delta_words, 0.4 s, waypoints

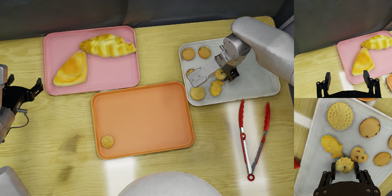R 240 1096 377, 0 100 1, -56 -1 83, 40. L -335 957 301, 12 58 81, 99 -1 -14, 71. Camera 1140, 0 97 26, 100 0 0

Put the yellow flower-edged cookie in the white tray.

R right 23 down 10 away 8 tipaway 0 close 21
